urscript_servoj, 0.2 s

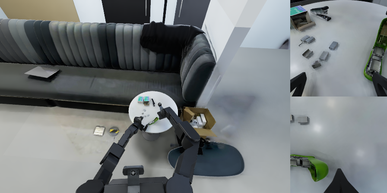R joints -67 27 78 -47 -80 4 59, 631 -221 62, 26 21 -94, 38 -92 -10, 0. L joints 38 2 -36 48 15 -14 -16, 615 -67 20, 69 -59 -41, -66 -75 -5, 99. Camera -50 -46 1229, 62 -3 -78, -5 -100 0
servoj([-1.1686, 0.4664, 1.3650, -0.8158, -1.3891, 0.0700, 1.0240]) # right
rq_move(255) # right
servoj([0.6681, 0.0295, -0.6196, 0.8356, 0.2679, -0.2411, -0.2727]) # left
rq_move(2) # left

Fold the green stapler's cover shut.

servoj([-1.1344, 0.4272, 1.3086, -0.6128, -1.4984, 0.2534, 1.0279]) # right
